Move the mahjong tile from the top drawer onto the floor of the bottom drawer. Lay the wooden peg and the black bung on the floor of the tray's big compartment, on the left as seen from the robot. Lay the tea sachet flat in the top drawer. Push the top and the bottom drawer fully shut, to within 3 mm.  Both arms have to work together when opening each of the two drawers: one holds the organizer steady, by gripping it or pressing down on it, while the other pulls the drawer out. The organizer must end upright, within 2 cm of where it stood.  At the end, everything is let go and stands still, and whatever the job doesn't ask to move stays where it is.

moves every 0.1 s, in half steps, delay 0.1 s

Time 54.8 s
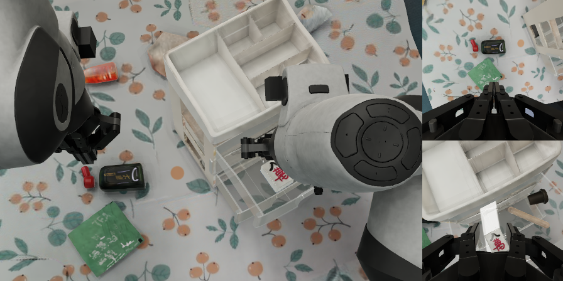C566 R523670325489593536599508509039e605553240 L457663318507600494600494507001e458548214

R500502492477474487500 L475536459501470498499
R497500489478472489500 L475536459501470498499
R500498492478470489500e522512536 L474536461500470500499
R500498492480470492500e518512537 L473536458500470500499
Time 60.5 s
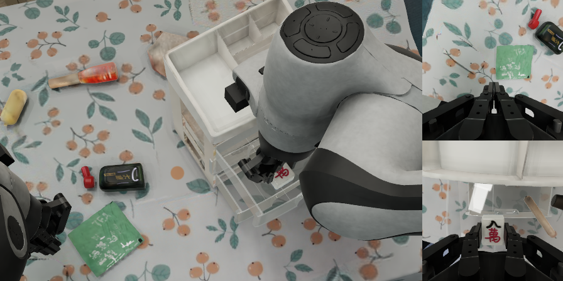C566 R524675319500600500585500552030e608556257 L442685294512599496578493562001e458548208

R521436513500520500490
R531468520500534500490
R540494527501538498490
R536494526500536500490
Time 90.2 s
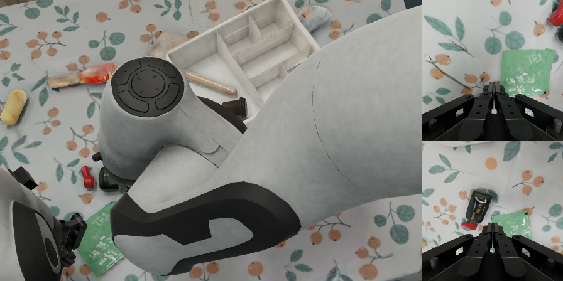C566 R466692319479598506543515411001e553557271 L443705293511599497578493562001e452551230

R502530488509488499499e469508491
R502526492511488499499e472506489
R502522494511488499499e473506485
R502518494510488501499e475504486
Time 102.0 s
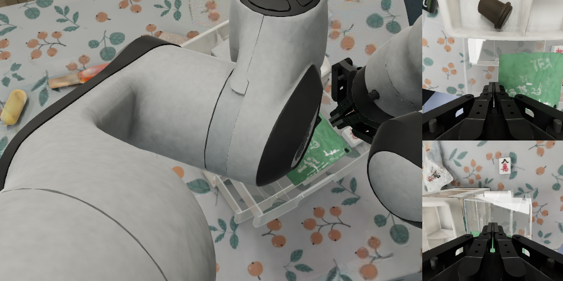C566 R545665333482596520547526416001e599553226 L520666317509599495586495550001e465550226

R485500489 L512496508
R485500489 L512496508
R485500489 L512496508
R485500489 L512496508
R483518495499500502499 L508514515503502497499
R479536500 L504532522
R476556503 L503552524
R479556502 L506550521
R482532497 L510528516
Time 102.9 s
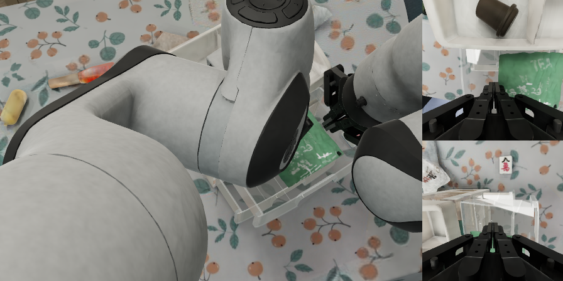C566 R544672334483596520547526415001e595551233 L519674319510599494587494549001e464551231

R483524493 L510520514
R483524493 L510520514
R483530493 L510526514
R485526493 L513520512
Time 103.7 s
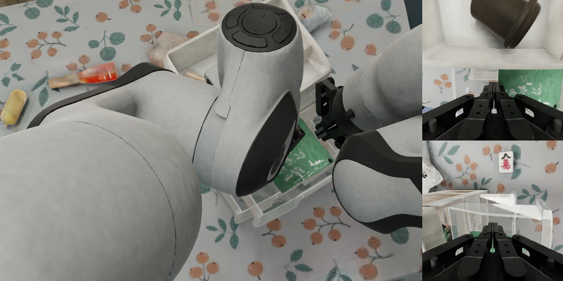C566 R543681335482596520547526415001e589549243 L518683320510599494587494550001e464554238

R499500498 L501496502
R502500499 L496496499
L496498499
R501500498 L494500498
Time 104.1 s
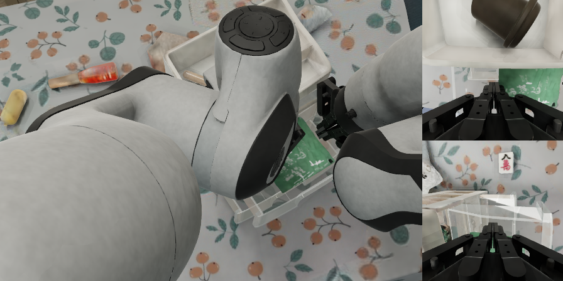C566 R543682336482596520547526416001e589549244 L518682320511599496587493549001e464553238

R501500498 L496500501
L496500501
hold
hold
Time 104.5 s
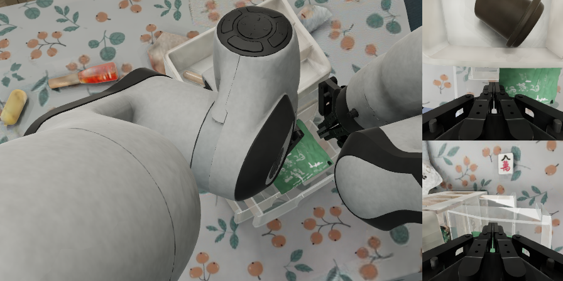C566 R544682336482596520547526416001e589549244 L518682319511599496587493549001e464553237

hold
hold
hold
hold
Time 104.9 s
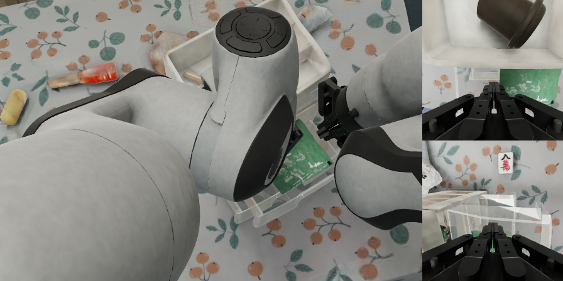C566 R544682336481596519547526416001e590549242 L518682319511599496587493550001e464553237

hold
R500470500
R500440500
R511416505496502499540 L500470500
R520420508492502498540 L500440500
R533456521489498496538 L504420493
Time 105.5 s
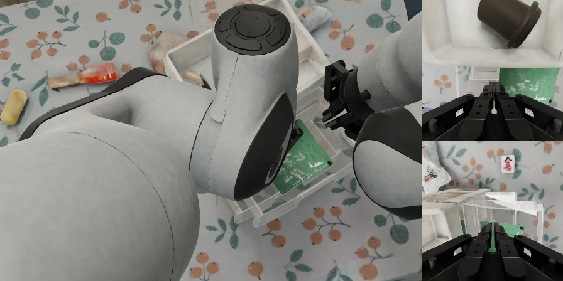C566 R544669336480596518546525415009e596551234 L518679320511599496586492550001e464553235

R542486527484496497530 L509426484499500504499
R537506524488498498521 L510456486
R535504530488496498513 L521480471501498504499
R541502529484496499500 L530498457502498507499
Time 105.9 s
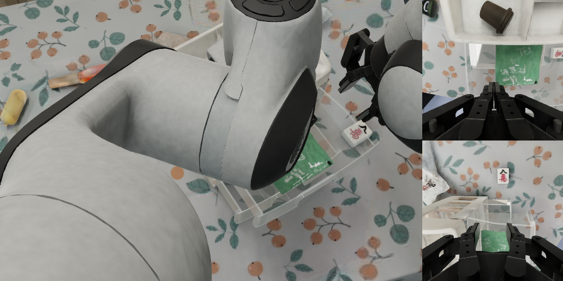C566 R552666340481598509548517414041e596551236 L519666317509600497587494550001e465550224

R552522535482496499500 L541502441503498509499
R542536534484496499500 L537498447505496510499
R523556520488498498500 L534504452503496509499
R521558519492498500500 L532512451503498509499
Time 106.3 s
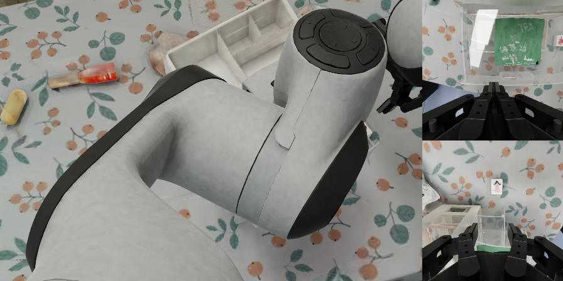C566 R561671346482598496551506414044e590550247 L527666306503600499586498551001e467549219

R516560515 L522536469503498505499
R515564513496500499500 L508554488
R513566512496500499500 L490548518505500504499
R510564514496498499500 L486526533508500507499
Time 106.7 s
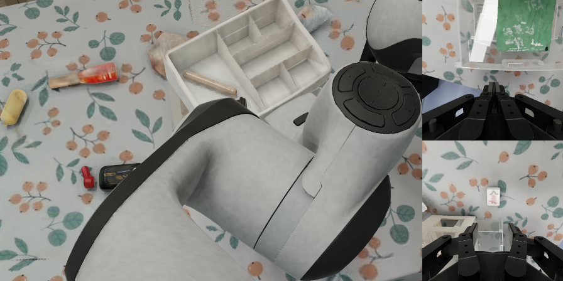C566 R564684348482598492551503414044e578550259 L530673300500600501586500552001e468550219

R510564514 L480508544514500510499
R510564509496500499500 L475514547517500512499
R506560508 L472524552519500512499
R504554507 L468524555521500513499
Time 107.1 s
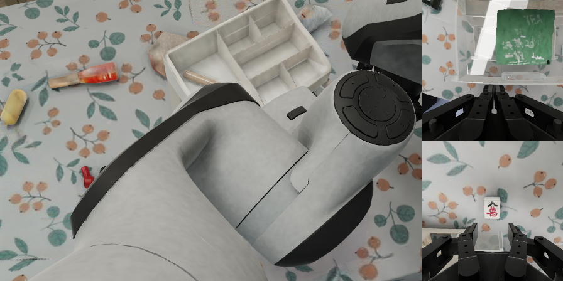C566 R566697349482598489552500415044e564555271 L526676309493599511586500551001e467550225

R501530504 L468522555521498513499
R501510502 L472522556523498513499
L473522553520500510499
L478518545514500509499
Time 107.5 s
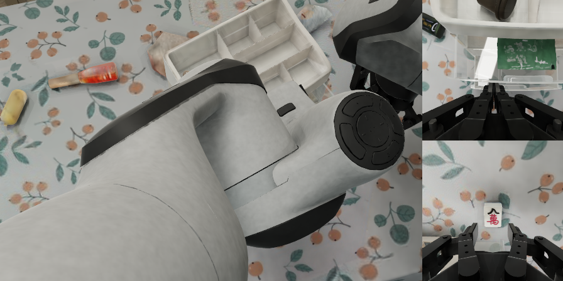C566 R566702350482598489552500415044e559558276 L519681320484595526585500552001e466552232

R502502499 L486510531509500505499
L490504526505500504499
L491504522
L489506524502500501499
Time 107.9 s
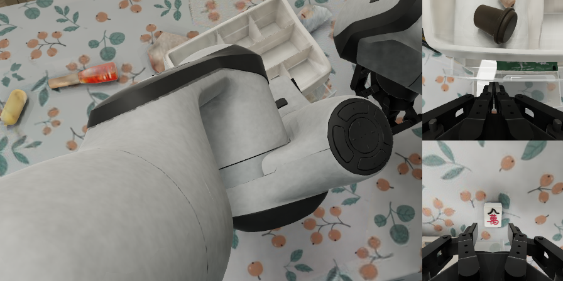C566 R566702350482598489552500415044e559558276 L516683326481593531586500552001e466553237

L492506519
L496504513
L495502515
L493502517
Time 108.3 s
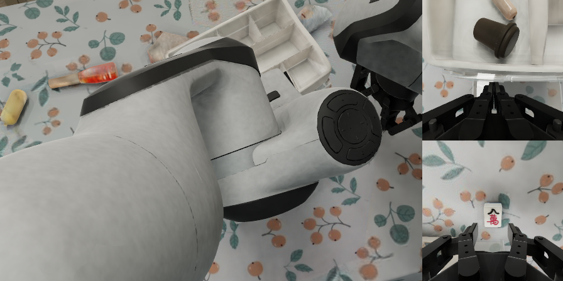C566 R566702350482598489552500415044e559558276 L514683328481593531586500552001e465554239

L492502519
L495502515
L499502510
L501502504
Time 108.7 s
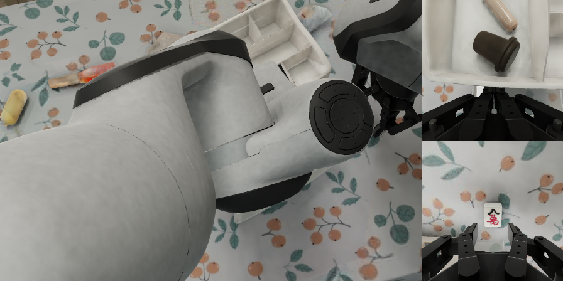C566 R566702350482598489552500415044e559558276 L512683331481593531586500552001e465554240

L501502504
L501502504
L501502504
hold
hold
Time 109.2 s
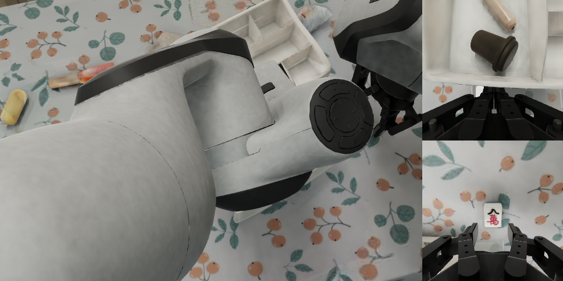C566 R566702350482598489552500415044e559558276 L513684331481593532586500551001e465555241

hold
hold
R500520500 L510486482500500500540
R500538500 L519472464500500500540
R500542500 L511444464500502500540
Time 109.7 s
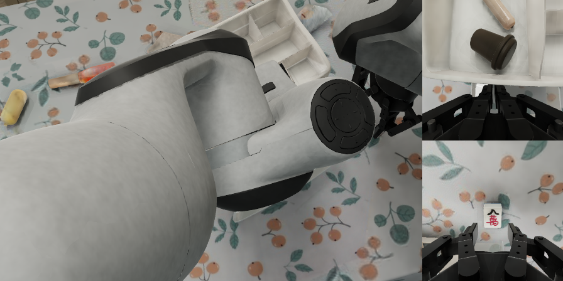C566 R567705350482598489552500414044e558559277 L514682330482593532586499552009e465554239

R497530503 L496430478498502501540
R496516505 L487438494496502499540
R499518502 L489444495494504498540
R500524500 L492440493494504498540
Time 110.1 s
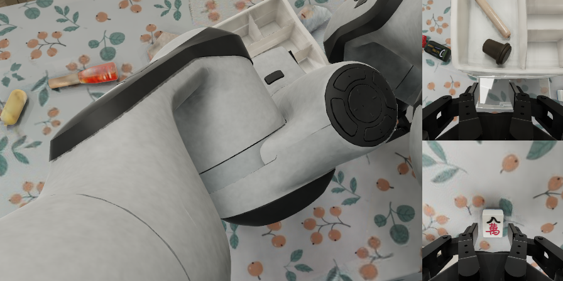C566 R566711350483598489552499414044e555562282 L514670327482593531587500550047e466550226

R498520501 L487438494496504499533
R499510502502500501460 L489438496496504499524
R501500502502500501460 L489442495497504497514
R499498502502500501460 L490442497496504499505
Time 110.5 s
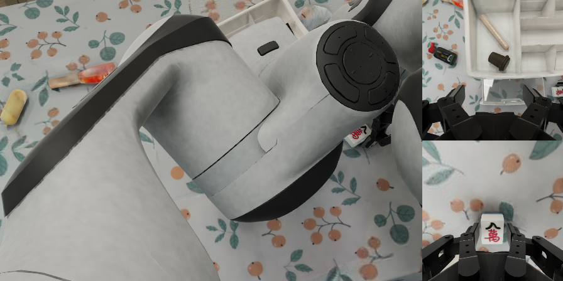C566 R566714350483598489552499414036e553564284 L511657328484594530588500548082e465549217

R498498499499500502469 L487438494494506498500
R500498500500500500470 L483440495492506498500
R500498500500500500470 L480444498495506496500
L476456497493508496500
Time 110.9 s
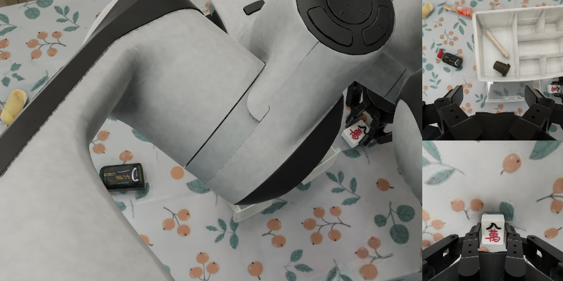C566 R566714350483598489552500414030e553564284 L507644328486595528590500544085e464548210

L476472497491512495500
L470474501491510495500
L484482497494506498500
L490492493494506498500
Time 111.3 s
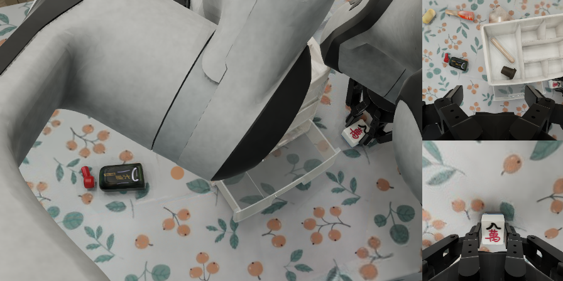C566 R566714350483598489552500414030e553564284 L501638329490597524592500539085e463548207

L487498496495508496500
L482498499495506496500
L486498498495506496500
L494500494494506498500
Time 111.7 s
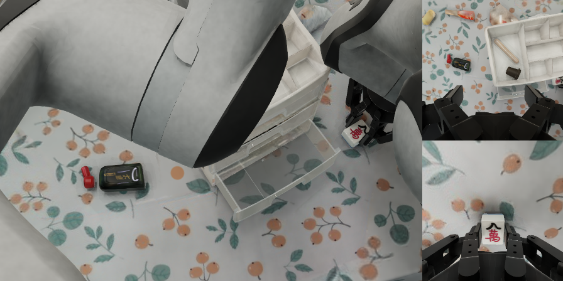C566 R566714350483598489552500415030e553564284 L498637330492597521594501535085e462548207

L490498497497504497500
L490498499497504497500
L494500498497504497500
L497500497
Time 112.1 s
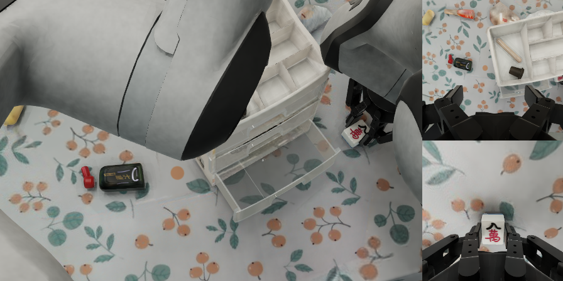C566 R566714350483598489552500414030e553564284 L495637330493598519595500532085e461548208

L504500495
L506500495
L506500495
L506500495
L506500495
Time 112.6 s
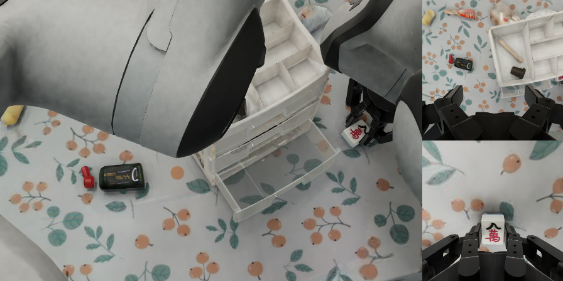C566 R566714350483598489552500414030e553564284 L495637330494598519595500532085e461548208

L503498497
hold
hold
hold
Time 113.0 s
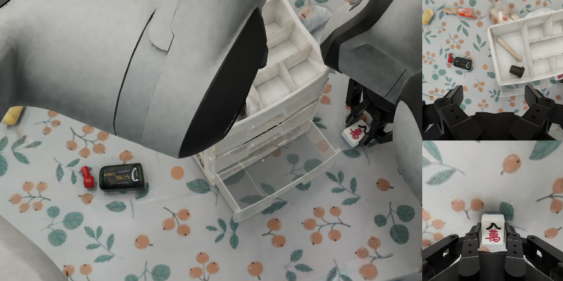C566 R566714350483598489552500414030e554564284 L495637329494598518595500532085e461548207

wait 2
R500474500
R500446500
R493422496501506502490
R492420491499512502490
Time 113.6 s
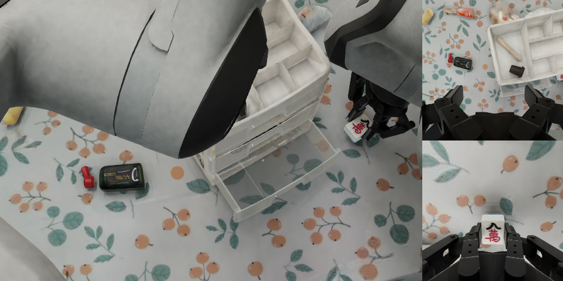C566 R566706350482598490551500414030e557560279 L495637329494598518595500532085e461548207

R483444486500524500490
R475464486501534498490
R472482483501536498490
R472486483501536498490
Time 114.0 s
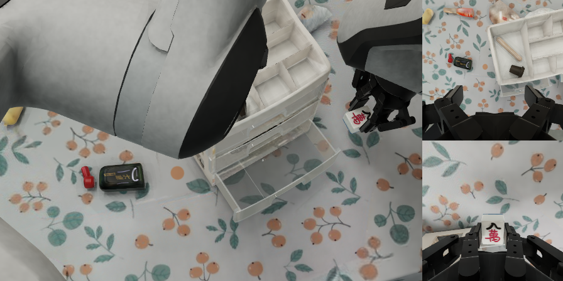C566 R562695348480598493533500406030e566553268 L495637329494598518595500531085e461548207

R472486487500536500490
R473490485501536498490
R473494485501536498490
R473496485502538499490
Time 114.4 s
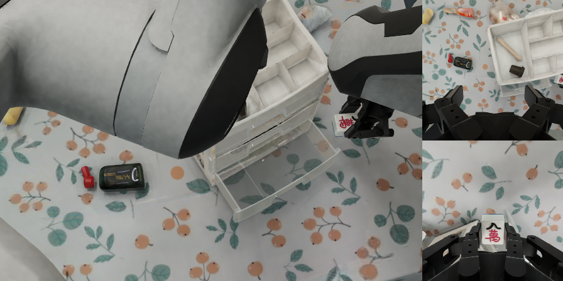C566 R556693344479598498506499400030e571551262 L495637329494598518595500531085e461548207

R473496485502538499490
R473498485502536499490
R471498487500536500490
R472500487500538500490
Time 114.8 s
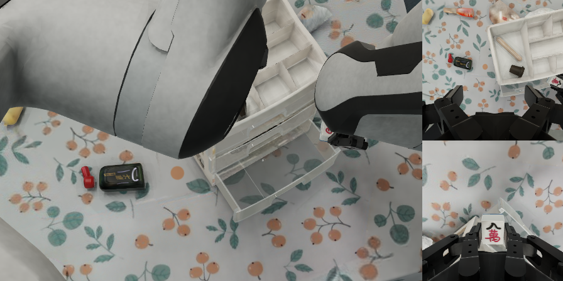C566 R550692341480598504477499403030e575550258 L495637329494598518595500531085e461548207

R472500487502536499490
R471500487502536499490
R473500485502538499490
R474498488501538498490
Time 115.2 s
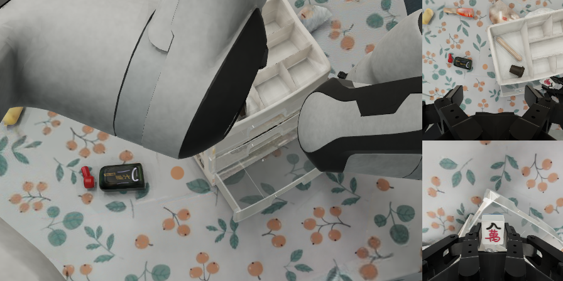C566 R544693338482598510451499413030e576549256 L495637329494598518595500531085e461548207

R473498485502536499490
R473498485502536501490
R472502487502538501490
R472504487501538498490
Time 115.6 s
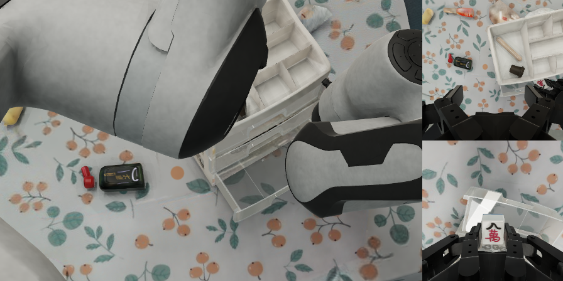C566 R538692334485598515429499430030e575549255 L495637329494598518595500531085e461548207

R475520492501532498490
R479536494501528498490
R487546500502516499490
R488544505502506499490
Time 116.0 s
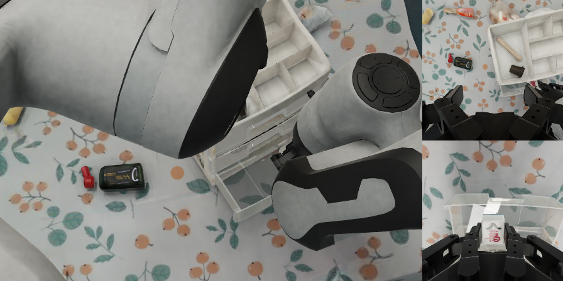C566 R534697332489598517415500448030e568550258 L495637329494598518595500531085e461548207

R495540511
R496536511
R500526508
R501520504
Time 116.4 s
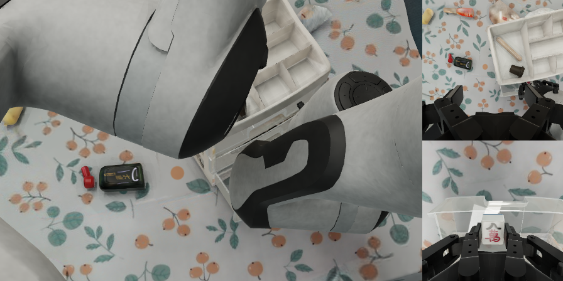C566 R533705333490598518414500449030e558554265 L495637329494598518595500531085e461548207

R499518504
R498520506
R498518506
R499514504
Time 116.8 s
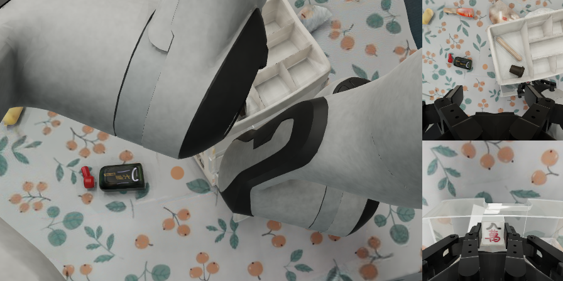C566 R532709333490598518414500449030e556556270 L495637329494598518595500531085e461548207

R499514502
R499516502
R499512502
R499504502
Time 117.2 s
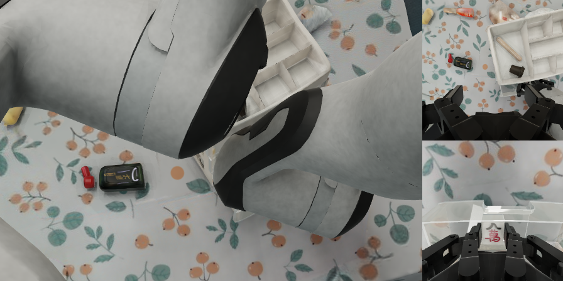C566 R532712333490598518414500449030e556558274 L495637329494598518595500531085e461548207

R499498502500500500514e490502497
R499498502500500500510e491500495
R498498501499500502510
hold
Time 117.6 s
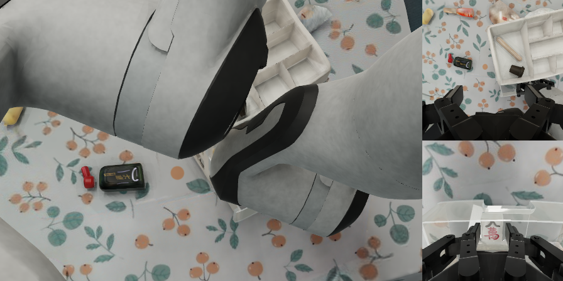C566 R532712333490598518414500449039e555558274 L495637329494598518595500531085e461548207

R506502502
hold
R496500499
hold
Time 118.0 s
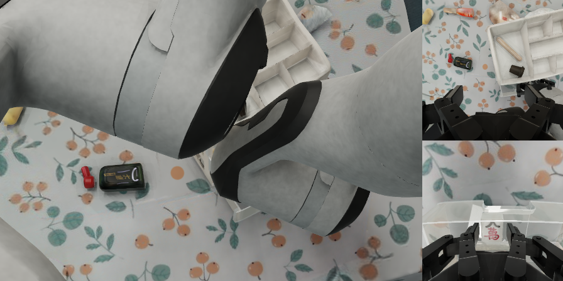C566 R532712333489598518414500449040e555558275 L495637329494598518595500531085e461548207

hold
hold
hold
hold
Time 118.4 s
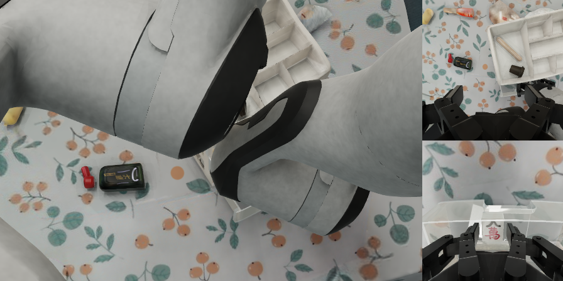C566 R532712333490598518414500449040e556558273 L495637329494598518595500531085e461548207

R500472500
R500442500
R500416487
R506414479
R526446464e609470437
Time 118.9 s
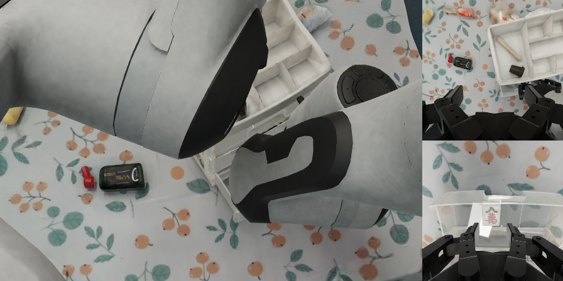C566 R532701334489598518414500449040e561552262 L495637329494598518595500531085e461548207

R533462445500500500500e602478439
R541480422e586484438
R544496419504500501500e561490445
R527526452
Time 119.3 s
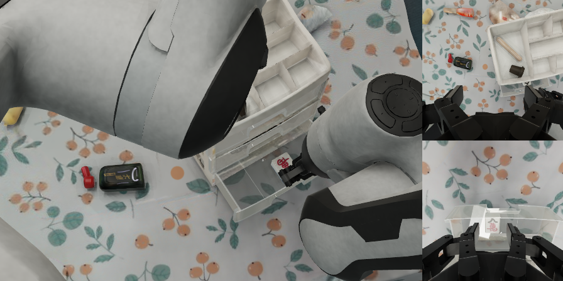C566 R538696324489598518414500449040e574549254 L495637329494598518595500531085e461548207

R510550480
R494552506
R487534521503500503500
R479512533505500506500
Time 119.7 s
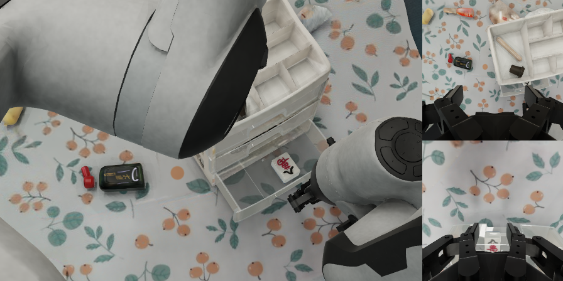C566 R540704320489597520414501449040e570551260 L495637329494598518595500531085e461548207

R483506535503500505500
R471504539505500506500
R464502541507500504500
R480502525505500504500
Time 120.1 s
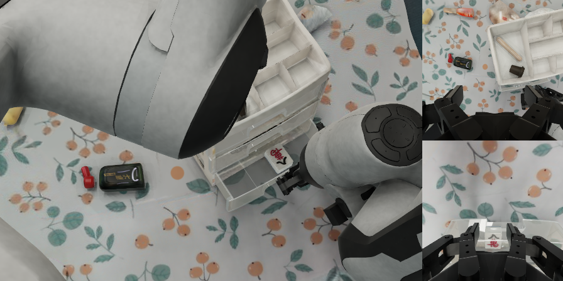C566 R536705328486596524414500449040e566553268 L495637329494598518595500531085e461548207

R483502520505500504500
R487500523505500504500
R483502528505500504500
R486504519
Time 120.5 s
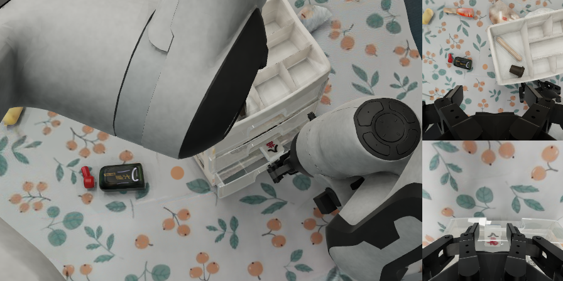C566 R532705334484595527414500449040e563555271 L495637329494598518595500531085e461548207

R490500512503500503500
R491500510
R490502512
R490502514502500501500
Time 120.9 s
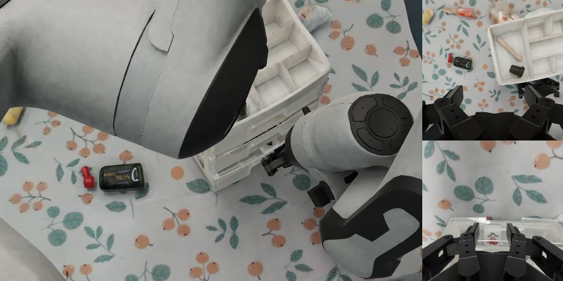C566 R530705337483594529414500448040e561556273 L495637329494598518595500531085e461548207

R490502512
R491502510503502503500e503504509
R494502506e506502508
hold
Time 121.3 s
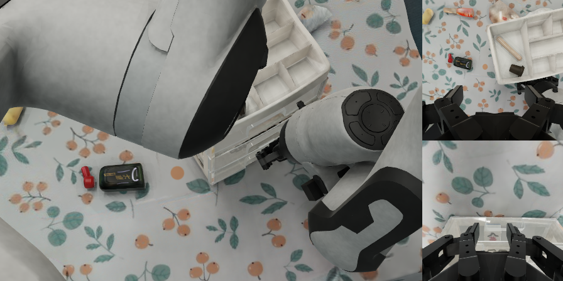C566 R529705340482594531414500449040e560557275 L495637329494598518595500531085e461548207

hold
hold
hold
hold
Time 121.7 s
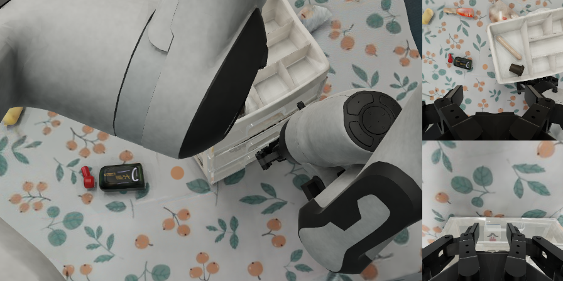C566 R529705340482593531414500449040e561557275 L495637329494598518595500531085e461548207

hold
hold
R509492484493500496500
R518484468484500491500
R526460458481500488540
